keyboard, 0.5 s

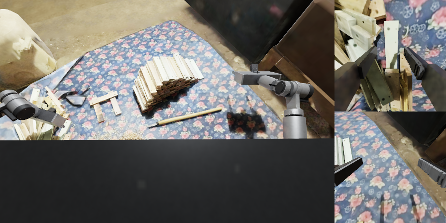R 395 675 511, 1 68 73, 100 -1 0, 92. L -548 767 256, -11 99 2, 96 11 -26, 43. Base. Camera 842, 0 92 40, 100 0 0

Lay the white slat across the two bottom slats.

L> a2 s4 q2
